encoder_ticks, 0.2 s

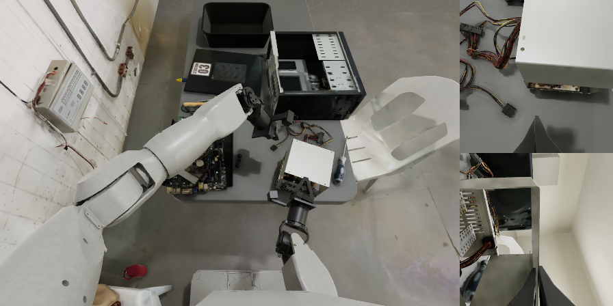R joints 27 -4 15 99 77 -33 -27, 435 -192 160, 94 -34 5, -7 -4 100, 3. L joints 45 18 -63 -67 0 15 66, 592 -105 170, -15 -60 -79, -97 25 0, 0. Torso joints -188. Base. Head 0 62. Camera 162 57 855, 47 0 -88, 1 -100 0
2357,2004,2216,3175,2927,1677,1740,3,2557,2247,1336,1287,2047,2223,2796,0,-188,0,0,2048,2048,2748

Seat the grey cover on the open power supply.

2353,2004,2217,3166,2935,1669,1739,0,2556,2244,1334,1290,2046,2223,2794,0,-188,0,0,2048,2048,2748
